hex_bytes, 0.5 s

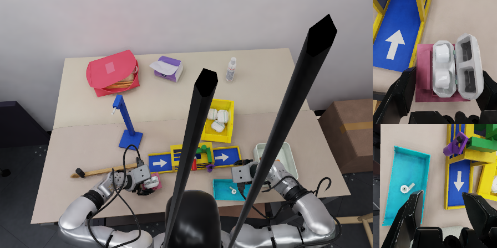R 176 884 308, -45 85 28, -13 -37 92, 47. L -125 958 295, 66 72 21, 31 -1 -95, 60. Camera 1004, 0 87 49, 100 -1 0

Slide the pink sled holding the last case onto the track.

8008008008008008006C67BB6B5780B288064EE6B0
